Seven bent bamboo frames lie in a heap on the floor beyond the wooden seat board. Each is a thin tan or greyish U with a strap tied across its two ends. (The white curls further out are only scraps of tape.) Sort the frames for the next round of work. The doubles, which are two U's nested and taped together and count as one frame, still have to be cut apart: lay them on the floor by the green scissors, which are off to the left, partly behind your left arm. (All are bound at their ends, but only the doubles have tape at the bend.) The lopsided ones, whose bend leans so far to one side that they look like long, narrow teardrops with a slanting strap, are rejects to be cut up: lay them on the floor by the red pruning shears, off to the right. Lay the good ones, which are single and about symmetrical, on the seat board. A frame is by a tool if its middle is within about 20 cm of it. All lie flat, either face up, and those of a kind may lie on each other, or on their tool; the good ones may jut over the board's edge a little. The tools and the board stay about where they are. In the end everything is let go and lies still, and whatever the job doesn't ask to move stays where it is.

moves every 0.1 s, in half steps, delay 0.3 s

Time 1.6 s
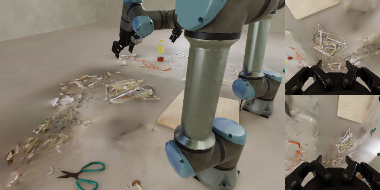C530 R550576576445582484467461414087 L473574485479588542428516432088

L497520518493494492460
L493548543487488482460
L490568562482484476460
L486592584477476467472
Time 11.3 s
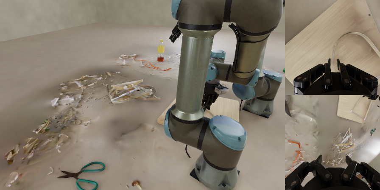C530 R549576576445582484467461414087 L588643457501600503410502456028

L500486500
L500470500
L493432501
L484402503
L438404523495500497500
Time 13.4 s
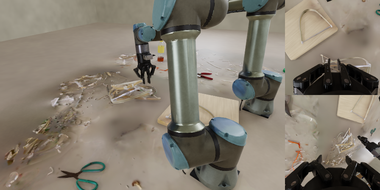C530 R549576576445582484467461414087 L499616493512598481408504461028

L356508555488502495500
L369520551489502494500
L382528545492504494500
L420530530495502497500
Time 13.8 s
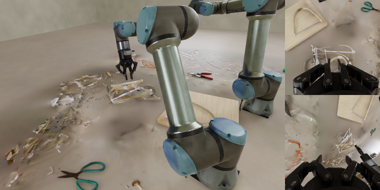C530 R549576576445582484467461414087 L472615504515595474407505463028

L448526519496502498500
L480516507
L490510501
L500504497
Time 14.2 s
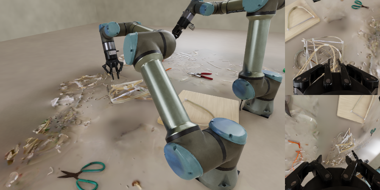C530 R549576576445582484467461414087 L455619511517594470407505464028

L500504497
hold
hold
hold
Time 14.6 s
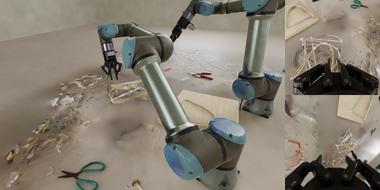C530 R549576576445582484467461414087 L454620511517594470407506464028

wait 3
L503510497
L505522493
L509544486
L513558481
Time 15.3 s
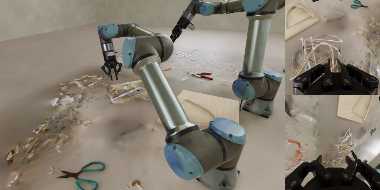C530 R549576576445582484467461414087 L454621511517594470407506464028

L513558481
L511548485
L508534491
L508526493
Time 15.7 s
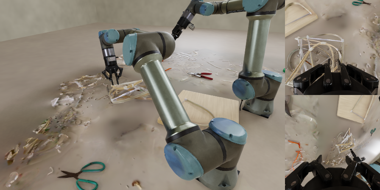C530 R549576576445582484467461414087 L456630508517594470407506464028

L506512498
L504506499
hold
hold
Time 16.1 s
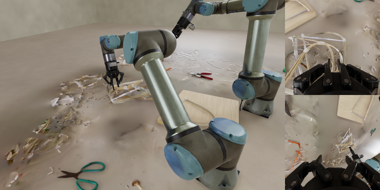C530 R549576576445582484467461414087 L457636506517594470407506464028

hold
hold
L501500502500500500472
L501498502500500500472
L501498502500500500474
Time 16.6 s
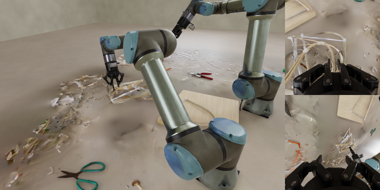C530 R549576576445582484467461414087 L457636506517594470407506464028

L500498500500500500489
L500500500500500500493
L500500500500500500493
L500488500500500500493
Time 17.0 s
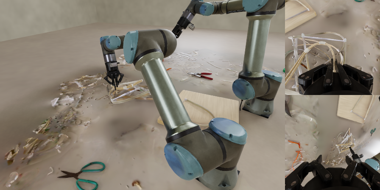C530 R549576576445582484467461414087 L457636506517594470407506464008

L500474500
L498448501
L498430501
L500404500
L500388500
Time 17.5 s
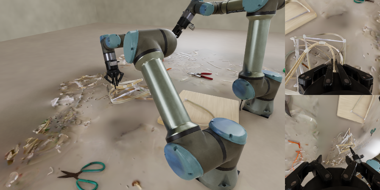C530 R549576576445582484467461414087 L457631506517594470407506464008

L500388500
L500396500
L500432497
L500456500
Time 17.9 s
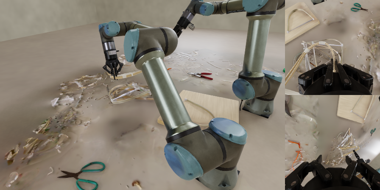C530 R549576576445582484467461414087 L457611506517594470407506464008

L500486500
hold
L500508500
L500508500
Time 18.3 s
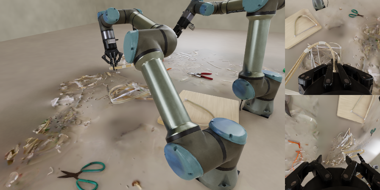C530 R549576576445582484467461414087 L457600506517594470407506464008

L500506500
hold
hold
hold
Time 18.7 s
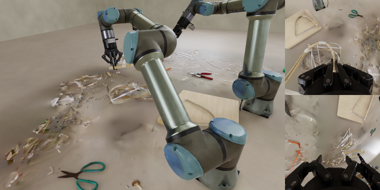C530 R549576576445582484467461414087 L457601506517594470407506464008

hold
L495504488
L490508474500504500493
L477512440504510502493
L467514414508514503493
L459522384511518504493
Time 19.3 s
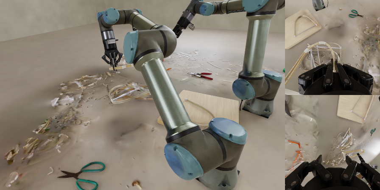C530 R549576576445582484467461414087 L457603504517594469407506465008

L454528372513522502493
L451530362513524502493
L449530364513522502493
L449530364511522504493
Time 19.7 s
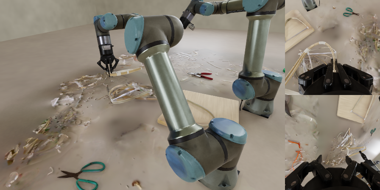C530 R549576576445582484467461414087 L450608486513595473403506476008

L450532365511522504493
L450532365511524504493
L452532364513522502493
L451532362513522502493
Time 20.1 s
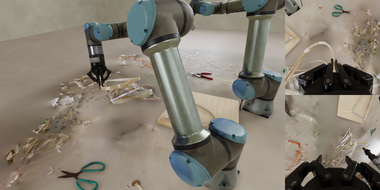C530 R549576576445582484467461414087 L441615461508597478401506491008

L451532362513522502493
L450534365511524504493
L450534365511524504493
L450534365511522504493
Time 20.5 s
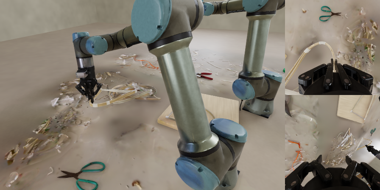C530 R549576576445582484467461414087 L432622435504599485400505506008

L452532364513522502493
L453534365513522502493
L453538365511524504493
L463560394507518502493
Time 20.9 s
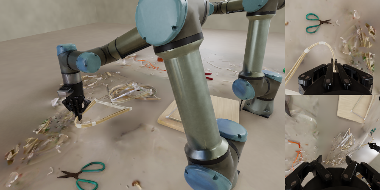C530 R549576576445582484467461414087 L423629410500600491402502520008

L472582420506514500493
L487578464503506500493
L494562484
L500540500
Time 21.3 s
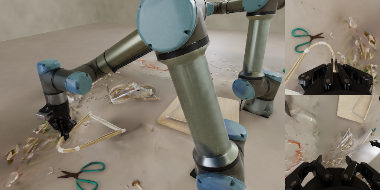C530 R549576576445582484467461414087 L416640390499600497405500532008

L500532500
L500514500
L500506500
hold
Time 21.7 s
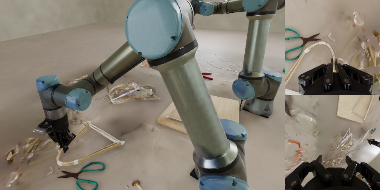C530 R549576576445582484467461414087 L415649388498600498406499533008

hold
L500498500500500500521
L500498500500500500521
L500498500500500500521
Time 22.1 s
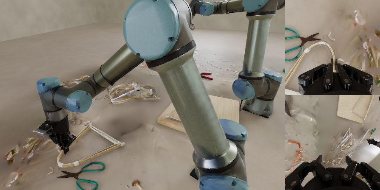C530 R549576576445582484467461414087 L415650388498600498406499533008

L500498500500500500510
hold
hold
hold
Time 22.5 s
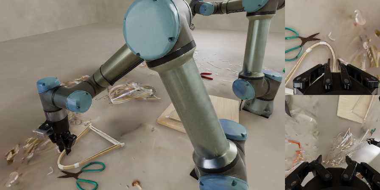C530 R549576576445582484467461414087 L416650388498600498406499533029

hold
L498484501
L498470501
L502430509500498500500
L509404516
L529400560497488497500
L545424596496482495500
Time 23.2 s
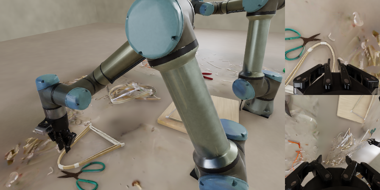C530 R549576576445582484467461414087 L416645388499600498406500533029

L560454631493474492500
L562470634493474492500
L565482640493472492500
L565484640493472492500
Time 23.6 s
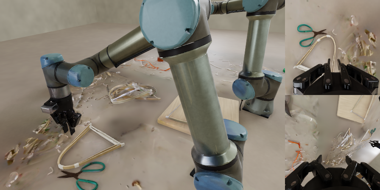C530 R549576576445582484467461414087 L423629404501600495403503524029

L565484640493472492500
L565486640492472491500
L565486640492474491500
L565488640492472491500
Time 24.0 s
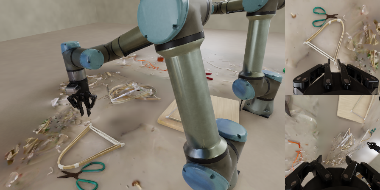C530 R549576576445582484467461414087 L435626430507599492400508505029

L565488640493472492500
L565488640493472492500
L566486642493474492500
L568486640492472491500
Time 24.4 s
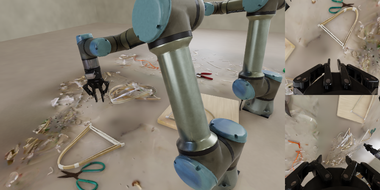C530 R549576576445582484467461414087 L447622456514598489402513487029

L568488640492472491500
L565492640492472491500
L565498640492474491500
L565504640492472491500
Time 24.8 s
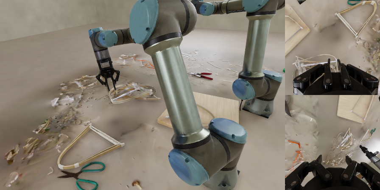C530 R549576576445582484467461414087 L459619482521597488406517469029

L561516627493474492500
L555526614493476492500
L538528579496484495500
L525526553496490495500
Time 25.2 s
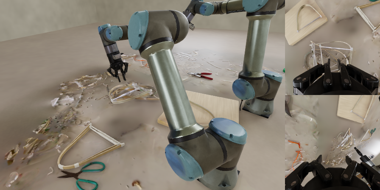C530 R549576576445582484467461414087 L471618508528595488414519453029

L509516519
L505510509
L500506500
L500504500
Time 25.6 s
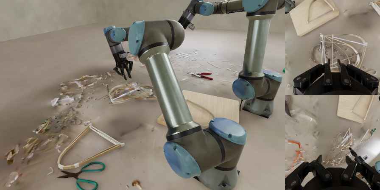C530 R549576576445582484467461414087 L476622519532594488419520446029

L500504500
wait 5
L503512497
L506522498501500502500
L513546494
L520554493504498502500
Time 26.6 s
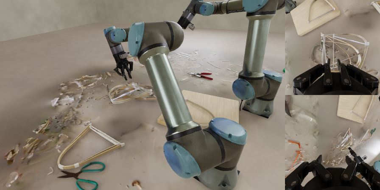C530 R549576576445582484467461414087 L476623519532594488419521446029

L520554493
L517540495
L511526498
L510522496
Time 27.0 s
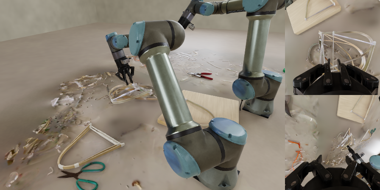C530 R549576576445582484467461414087 L479633518531594490419521445029

L506510500
hold
hold
hold
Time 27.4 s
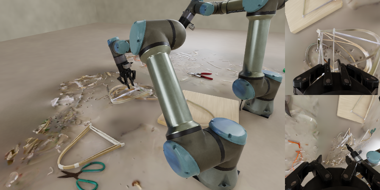C530 R549576576445582484467461414087 L481638517531594490419521445029

hold
L502498499500500500472
L502498499500500500472
L500498500500500500473
L500498500500500500489
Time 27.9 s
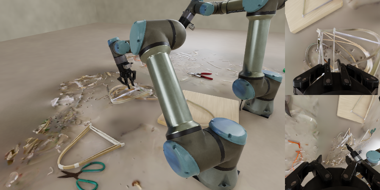C530 R549576576445582484467461414087 L481638517531594490419521445027

hold
hold
hold
L500486500
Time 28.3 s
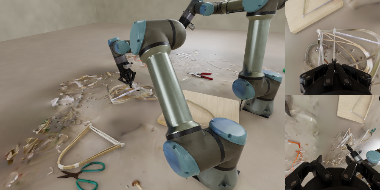C530 R549576576445582484467461414087 L481637517531594490419521445001

L500472500
L498442501
L498424501
L498404501
L500396500
L498416501
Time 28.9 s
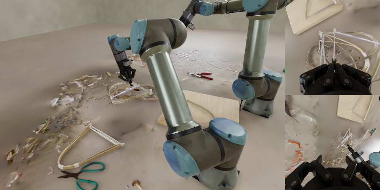C530 R549576576445582484467461414087 L481629517531594490419521445001

L498444501
L498478501
L500490500
hold
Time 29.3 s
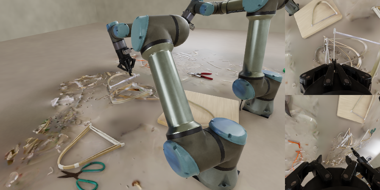C530 R549576576445582484467461414087 L481614517531594490419521445001

hold
hold
hold
L510502494498496501499
